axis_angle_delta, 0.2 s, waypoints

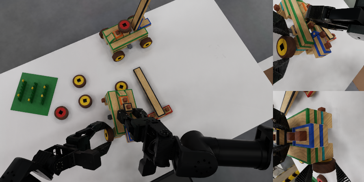R 439 -72 103, 72 13 -68, 21 89 39, 31. L 393 19 72, 12 -70 -70, -84 31 -45, 51. Camera 221 -8 1004, 28 -13 -95, -43 -90 0

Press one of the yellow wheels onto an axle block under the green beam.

right position: -0.1 0.2 0.1; rotation: 0.85 -0.18 0.50 0.4; gripper: 0.0
left position: -0.5 -0.7 -0.2; rotation: -0.88 0.48 -0.01 0.7; gripper: 1.1
